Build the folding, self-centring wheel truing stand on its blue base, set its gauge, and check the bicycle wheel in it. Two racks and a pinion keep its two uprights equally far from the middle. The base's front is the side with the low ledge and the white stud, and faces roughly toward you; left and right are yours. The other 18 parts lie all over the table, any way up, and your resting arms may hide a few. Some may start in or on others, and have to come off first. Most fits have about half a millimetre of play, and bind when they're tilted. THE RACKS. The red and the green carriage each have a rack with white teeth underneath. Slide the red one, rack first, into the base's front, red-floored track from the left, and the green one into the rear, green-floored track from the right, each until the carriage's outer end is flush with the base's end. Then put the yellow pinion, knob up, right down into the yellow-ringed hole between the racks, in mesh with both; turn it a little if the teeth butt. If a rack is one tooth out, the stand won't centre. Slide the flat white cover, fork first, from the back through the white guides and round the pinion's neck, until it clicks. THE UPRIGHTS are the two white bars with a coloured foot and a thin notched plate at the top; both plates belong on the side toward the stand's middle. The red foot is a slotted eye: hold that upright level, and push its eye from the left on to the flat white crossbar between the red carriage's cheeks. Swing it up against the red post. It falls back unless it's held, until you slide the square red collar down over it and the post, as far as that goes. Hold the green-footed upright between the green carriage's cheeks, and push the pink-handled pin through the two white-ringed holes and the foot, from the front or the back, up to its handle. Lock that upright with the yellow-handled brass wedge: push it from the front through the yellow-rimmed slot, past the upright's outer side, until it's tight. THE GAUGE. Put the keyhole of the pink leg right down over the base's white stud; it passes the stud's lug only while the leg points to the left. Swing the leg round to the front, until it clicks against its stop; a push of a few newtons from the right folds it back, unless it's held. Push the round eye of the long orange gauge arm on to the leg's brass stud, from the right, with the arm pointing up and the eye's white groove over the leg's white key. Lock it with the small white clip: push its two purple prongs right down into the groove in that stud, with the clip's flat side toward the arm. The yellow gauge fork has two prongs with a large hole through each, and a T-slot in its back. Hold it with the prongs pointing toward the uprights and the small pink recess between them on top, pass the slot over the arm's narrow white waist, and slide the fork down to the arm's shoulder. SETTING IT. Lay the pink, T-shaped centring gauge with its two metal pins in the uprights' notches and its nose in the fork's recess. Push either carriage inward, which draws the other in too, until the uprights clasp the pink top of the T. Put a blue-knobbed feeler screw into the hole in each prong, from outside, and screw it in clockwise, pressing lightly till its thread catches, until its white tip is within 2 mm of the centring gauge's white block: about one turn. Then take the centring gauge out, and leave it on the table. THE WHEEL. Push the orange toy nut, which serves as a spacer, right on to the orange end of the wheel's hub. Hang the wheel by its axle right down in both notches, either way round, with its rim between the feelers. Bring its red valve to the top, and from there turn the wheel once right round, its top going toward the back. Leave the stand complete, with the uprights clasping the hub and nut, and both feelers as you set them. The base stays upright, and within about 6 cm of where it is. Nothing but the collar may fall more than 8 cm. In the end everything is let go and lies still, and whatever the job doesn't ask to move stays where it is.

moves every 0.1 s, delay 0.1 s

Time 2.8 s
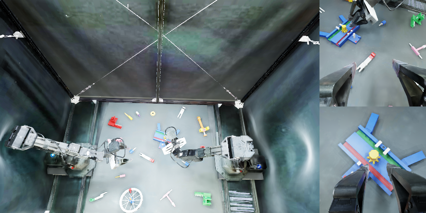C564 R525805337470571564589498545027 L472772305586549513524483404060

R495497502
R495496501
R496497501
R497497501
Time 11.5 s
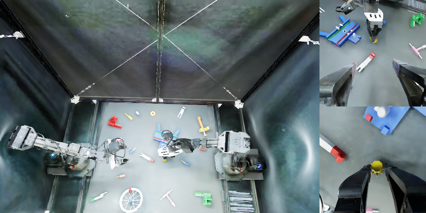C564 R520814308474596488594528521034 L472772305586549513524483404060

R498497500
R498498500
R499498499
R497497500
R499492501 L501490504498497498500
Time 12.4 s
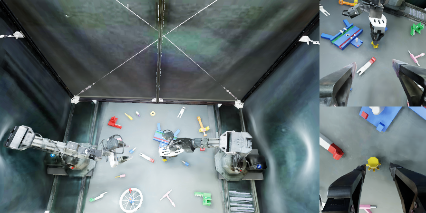C564 R522808308475596487594527521036 L472762310587545520533475409060

R501484503 L497456527492486496500
R499494501 L495460525493487498500
R498495501 L492461523493489501493
R497494501 L488462522494491505493
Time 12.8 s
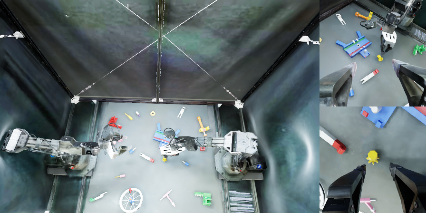C564 R523806309475596488594527521036 L470750318585545529545469416059

R497494501 L489468518494493505500
R497496501 L490471512495499508494
R498497501 L491472508497505511494
R498498501 L494475506499510513493
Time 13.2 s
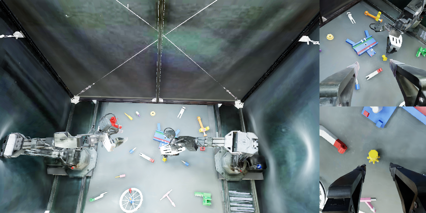C564 R523805309474596488594528521036 L466741324578554531552471420050

R499498500 L499480502500513513495
R499498500 L503485502501515512500
L506488503502516511500
L508492508503516510500
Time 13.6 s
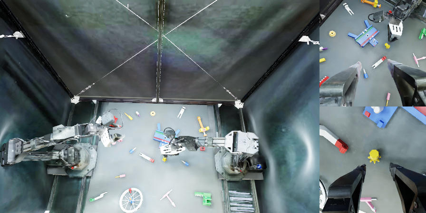C564 R523804309474596488594528521036 L464735325572567520542482411044

L509496510504517509500
L510501515504517509500
L510504519504517509500
L509510526504517509500
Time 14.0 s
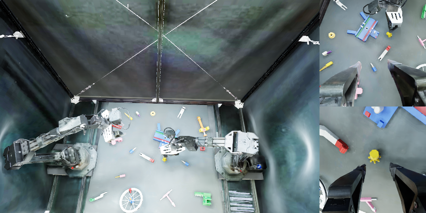C564 R523804309474596488594528521036 L467737330564577508520494402044

L508514530504517509500
L505519532502515509500
L503521532501513509500
L501518528501510507500
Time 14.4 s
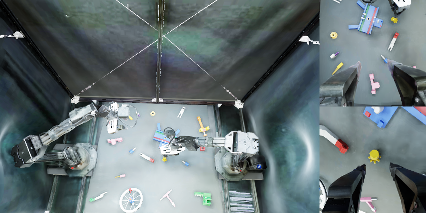C564 R523804309474596488594528521036 L468745340553585499500499400044

L499520527501509506500
L497522527500509506500
L495525529500509507500
L492527528499508507500
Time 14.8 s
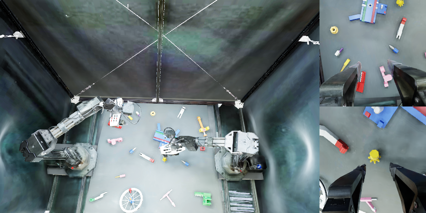C564 R523804309474596488594528521036 L466754350544590494488499401044

L491527526499507507500
L490527526499507507500
L488527524498506508500
L486528523498506508500
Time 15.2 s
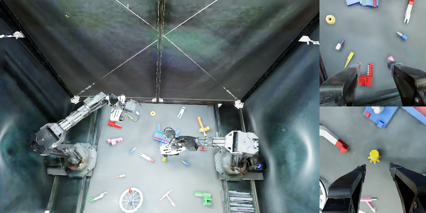C564 R523804309474596488594528521036 L462766358532594488479495402044

L485528522498506507500
L483528521498505507500
L481528519498505508500
L481529517497505508500
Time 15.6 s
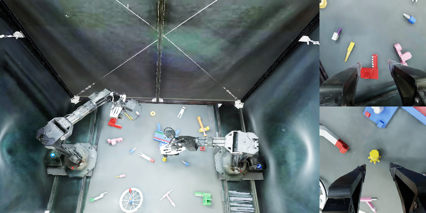C564 R523804309474596488594528521036 L455777365520596483473489404044

L479529515497505508500
L477530514497504509500
L477530512497504509500
L477528509497504508500
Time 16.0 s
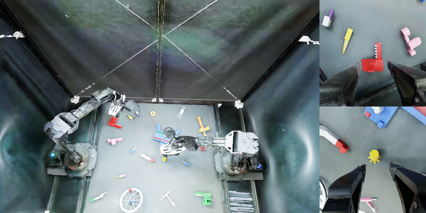C564 R523804309474596488594528521036 L448788370508597479469482407044

L478525506497504508500
L481521504497503507500
L485515503498502505500
L488512502498501503500
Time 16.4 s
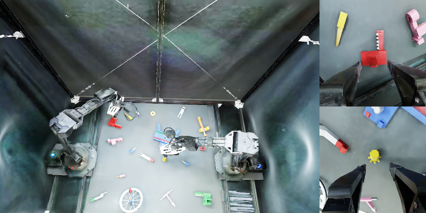C564 R523804309474596488594528521036 L441796372498597475467476409044

L489510502498501503500
L491509501499501503500
L492507500499501502500
L493506500499501502500
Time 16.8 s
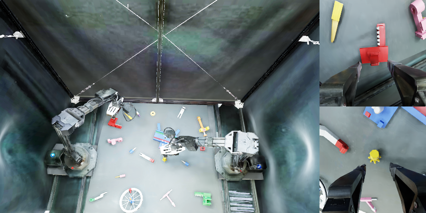C564 R523804309474596488594528521036 L438800372493596474467473410044

L493505501
L492506500499501502500
L493505500
L496502500
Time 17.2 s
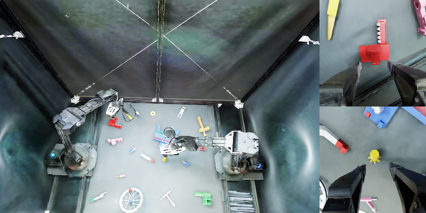C564 R523804309474596488594528521036 L436802373490596474466472410044

L497501499
L498500499
L499499499
L499499499
L498499499
hold
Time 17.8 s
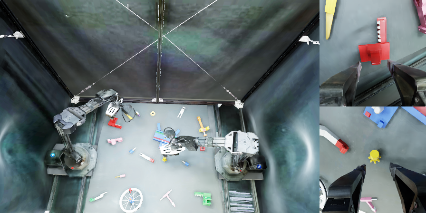C564 R523804309474596488594528521036 L435803373490596473466471410044

L500498500
L501498500
L501498500
L501498500
L501497500
L500498500
hold
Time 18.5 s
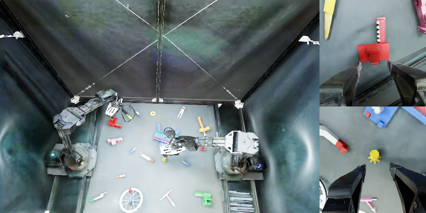C564 R523804309474596488594528521036 L435802372490596473466471410044

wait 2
L499505498500498500500
L499511496499496500500
L498515494499495500500
L498517494499495500500
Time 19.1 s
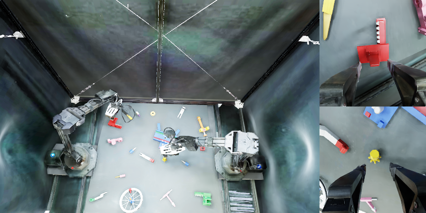C564 R523804309474596488594528521036 L435804371492596473468472410044

L497514495499496501500
L498513495499497501500
L498513496
L499511497
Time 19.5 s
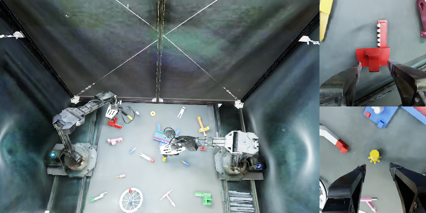C564 R523804309474596488594528521036 L435807370493596474470473408044

L498512497
L498513496
L498512496
L499512495
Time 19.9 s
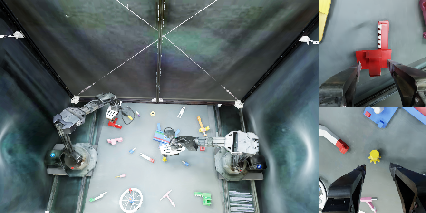C564 R523804309474596488594528521036 L435809370493596474471473408044

L498513495
L499511495
L498509496
L500507497
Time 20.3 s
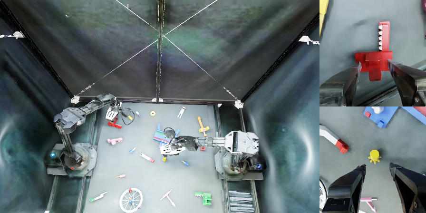C564 R523804309474596488594528521036 L434811369493596474471473408044

L500506498
L499506498
L500506497
L500504498
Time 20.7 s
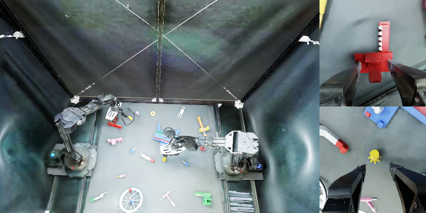C564 R523804309474596488594528521036 L434812369493596473471472408044

L500502499
hold
hold
hold
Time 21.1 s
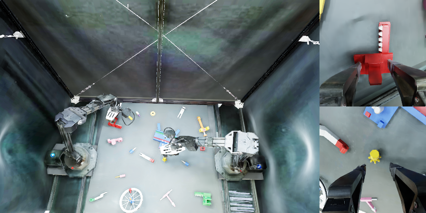C564 R523804309474596488594528521036 L434813369492596472472471408044

hold
L500500500500500500460
L500500501500500500460
L501500500500500500470
L500500501500500500473
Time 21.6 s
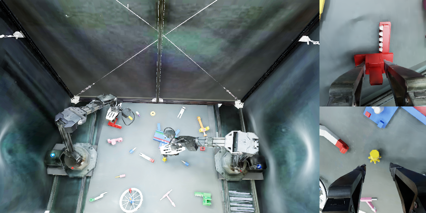C564 R523804309474596488594528521036 L434813369492596472472471408027

L501500501500500500473
L500500501500500500473
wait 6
L501496500
L501491500
L500481500
L500472501
L506466500503500499490
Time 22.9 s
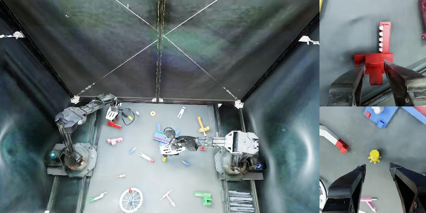C564 R523804309474596488594528521036 L434809368491595470472469409027

L512466500506501498490
L525473495508502497490
L535479491509502496490
L537484490509502497490
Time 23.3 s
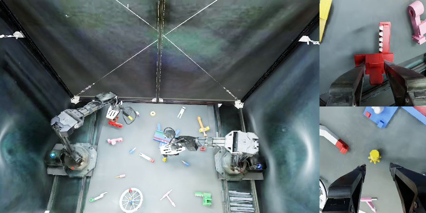C564 R523804309474596488594528521036 L440802366492597475472474407027

L539488491509502496490
L540492491508501496490
L538494491508501497490
L539497491508501497490
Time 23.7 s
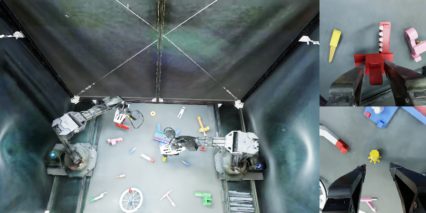C564 R523804309474596488594528521036 L453800362495599483471483406027

L540501490507502497490
L539502491507502497490
L538504489506502498490
L540504490507501498490
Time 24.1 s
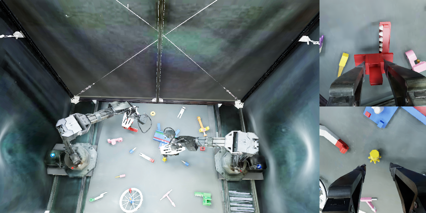C564 R523804309474596488594528521036 L465801358497600490470490405027

L538505490506501498490
L533506492506502497490
L527507494505501497490
L522507497505501498490
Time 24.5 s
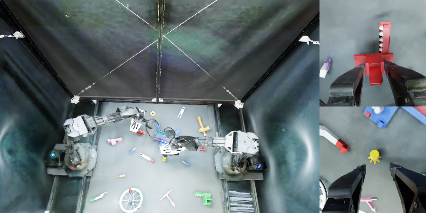C564 R523804309474596488594528521036 L477805354499600496469496405027

L518506497504501498490
L516503498503501498490
L514502498503501498490
L510499499503500498490
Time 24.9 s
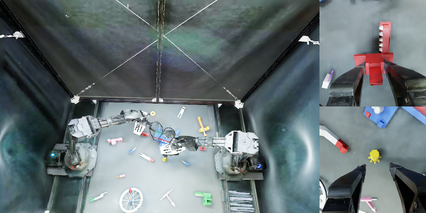C564 R523804309474596488594528521036 L481808353499600498469498405027

L509500500
L509499500
L510500500
L511500498
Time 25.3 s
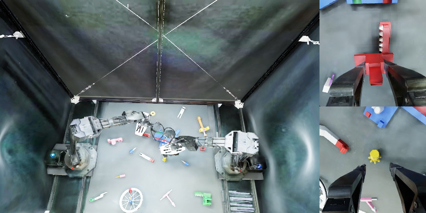C564 R523804309474596488594528521036 L483809353500600500469500405027

L508499499
L506497500
L505496501
L504496502
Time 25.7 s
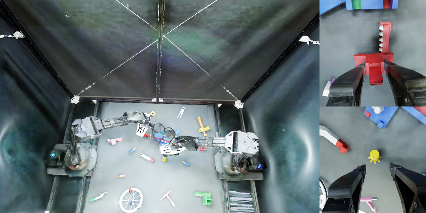C564 R523804309474596488594528521036 L485810352500600500469500405027

L504496501
L504495501
L503496501
L502496500
L502496501
L501497500
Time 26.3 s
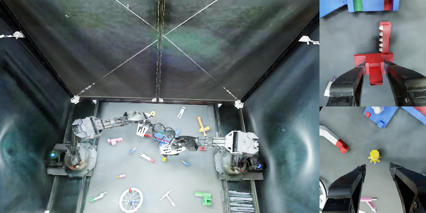C564 R523804309474596488594528521036 L485810352501600501469501405027

L501497500
L500497500
L501497500
L501497501
L500498500
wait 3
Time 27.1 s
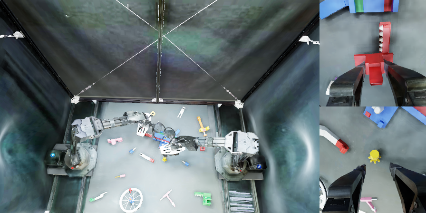C564 R523804309474596488594528521036 L486809353501600501469501405027

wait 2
L502501499
L504502498
L505502497499501501490
L507502496
L507506495499501501490
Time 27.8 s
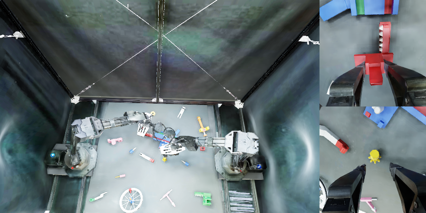C564 R523804309474596488594528521036 L487808352502600501469502405027

L505508496
L503508497
L501507498
L500508498
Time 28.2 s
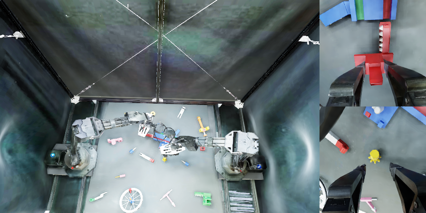C564 R523804309474596488594528521036 L488807352503600501468502405027

L500508498
L500508498
L500506498
L500504498
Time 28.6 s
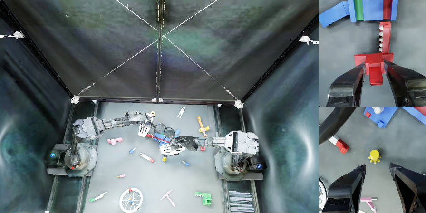C564 R523804309474596488594528521036 L488809351502600501468501405027

L500502499
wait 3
L501500500
L503500499
L503501499
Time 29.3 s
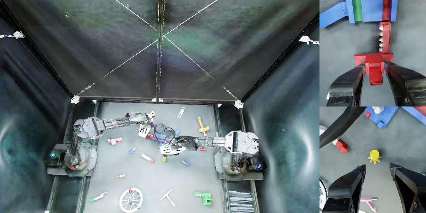C564 R523804309474596488594528521036 L489809351501600500468501405027

L502500499
L502500498
hold
hold
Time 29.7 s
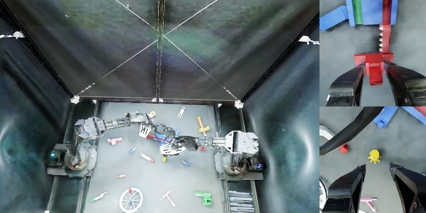C564 R523804309474596488594528521036 L490810351501600500468501405027

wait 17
L498500502
L495500503
L495500503
L495500502
L495499503
L495500502
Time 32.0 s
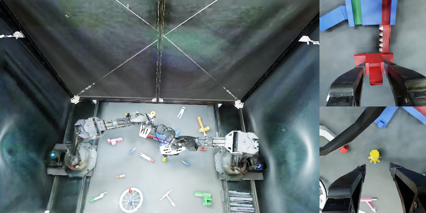C564 R523804309474596488594528521036 L489810351501600500468501405027

L495499502
L496498502
L499497501
L499497502
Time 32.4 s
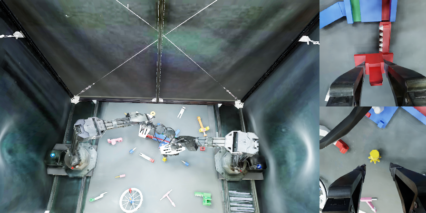C564 R523804309474596488594528521036 L488810351500600500468500405027

L500497501
L501498501
hold
hold
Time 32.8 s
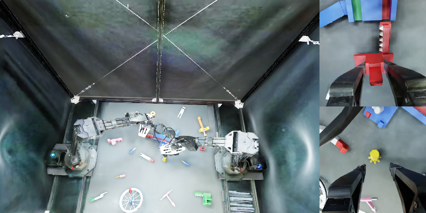C564 R523804309474596488594528521036 L488810351501600500468501405027

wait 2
L502500500501500501490
L503500499
L505500498
L506500498
L507501497
L506502497
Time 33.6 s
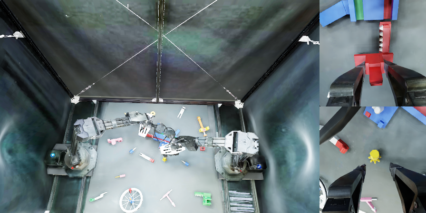C564 R523804309474596488594528521036 L488809352501600501468501405027

L505503497
L505504495
L504504496
L504504496
L503504496
L503504497
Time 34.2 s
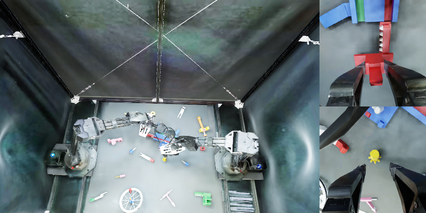C564 R523804309474596488594528521036 L489809352501600501468502405027

L502503497
L502501497
L502501498
L502501498
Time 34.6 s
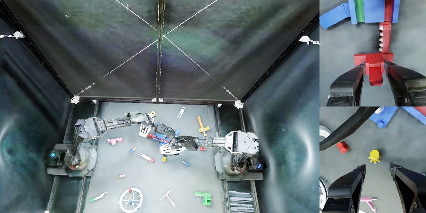C564 R523804309474596488594528521036 L489810351500600501468501405027

L502500498
L501500498
L502500499
L502500498
L502500498
L502499499
L502499498
hold
hold
L502499499
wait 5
L497500499
L494500498
L494500498
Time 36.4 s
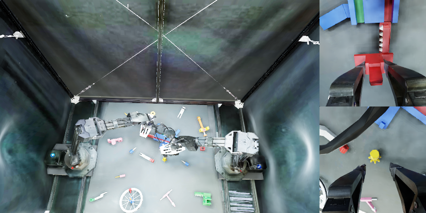C564 R523804309474596488594528521036 L490810351500600501468501405027

L494499498
L493499500
L491499502
L492498502
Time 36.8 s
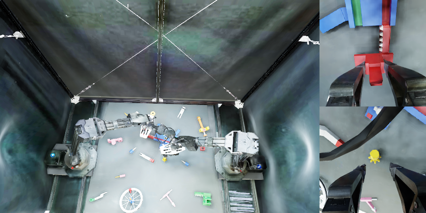C564 R523804309474596488594528521036 L490810350501600501468501405027

L491499503
L492499502
L494498503
L496499503
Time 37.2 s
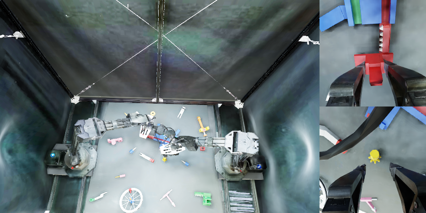C564 R523804309474596488594528521036 L489810350500600501468501405027

L498498504
L499499504
L500499504
L499500503
L499500504
L499500503
L500500502
